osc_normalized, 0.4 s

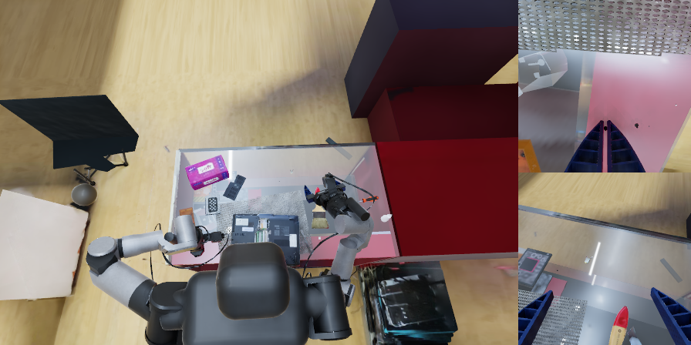R 437 -313 173, 77 23 -59, 28 -96 -1, 102. L 237 219 13, 0 0 -100, -99 -17 0, 4. Camera 44 -45 1287, 38 -2 -92, -6 -100 -1

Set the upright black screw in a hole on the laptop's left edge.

[0.000, 0.000, 0.000, 0.000, 0.000, 0.000, -1.00, 0.004, -0.022, 0.096, -0.112, 0.000, -0.028, 1.00]
